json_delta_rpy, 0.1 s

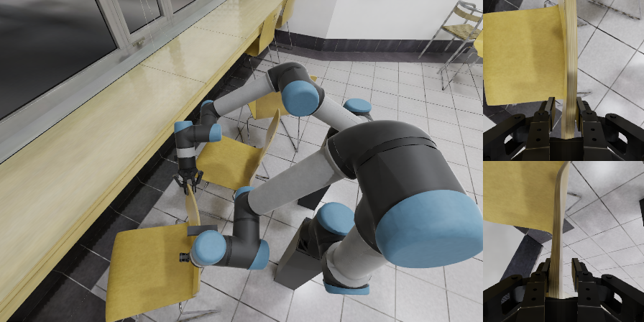R 571 325 36, -31 58 -76, -69 -69 -24, 23. L 382 560 79, 29 -2 -96, -82 -52 -24, 23. Camera 171 672 887, 24 -55 -80, -92 -40 0

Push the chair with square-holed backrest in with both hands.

{"right": {"position": {"x": 0.9, "y": -0.6, "z": 0.0}, "rotation": {"roll": 0.2, "pitch": 0.2, "yaw": -1.1}}, "left": {"position": {"x": 5.3, "y": 3.2, "z": 0.4}, "rotation": {"roll": 0.4, "pitch": 0.2, "yaw": -1.0}}}
